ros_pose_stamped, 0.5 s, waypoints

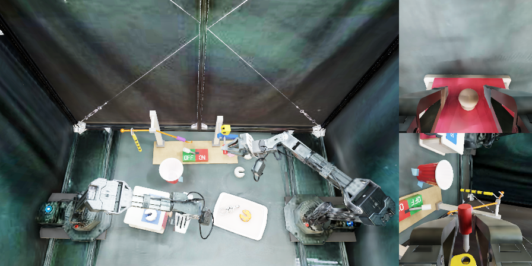R 201 -94 289, -2 90 -43, -1 43 90, 15. L 7 107 53, 7 42 -91, -99 17 0, 45. Camera -210 14 1242, 45 -1 -89, 1 -100 2
right_pose: {position: {x: 0.2006, y: -0.0935, z: 0.2887}, orientation: {x: 0.008, y: -0.844, z: -0.536, w: 0.008}}
right_gripper: {position: 0.0146}
left_pose: {position: {x: 0.0070, y: 0.1069, z: 0.0530}, orientation: {x: -0.628, y: 0.747, z: 0.141, w: 0.166}}
left_gripper: {position: 0.0451}

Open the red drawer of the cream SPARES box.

right_gripper: {position: 0.0000}
left_pose: {position: {x: 0.0037, y: 0.1125, z: 0.0529}, orientation: {x: -0.619, y: 0.757, z: 0.131, w: 0.160}}
left_gripper: {position: 0.0462}
